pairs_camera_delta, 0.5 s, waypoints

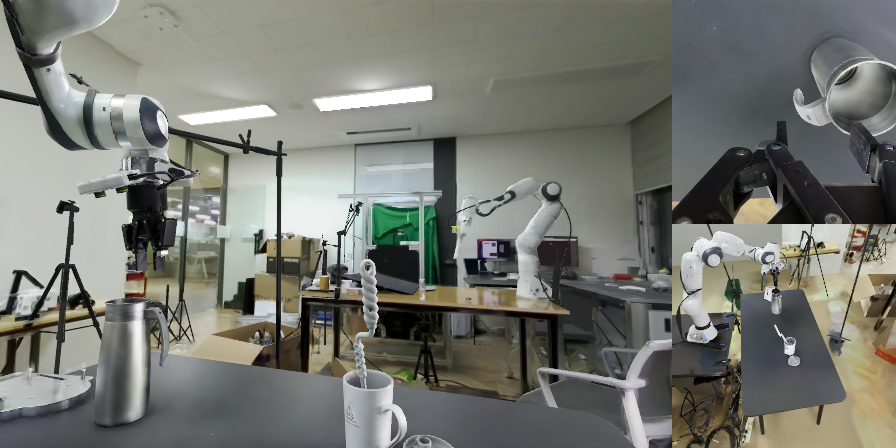R -381 86 671, 8 99 -8, -90 10 42, 52. Camera 344, 1 -100 8

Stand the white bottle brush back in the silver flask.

position x=+189 y=-43 z=-109 rotation rx=+9.2 ry=-1.6 rz=+2.2
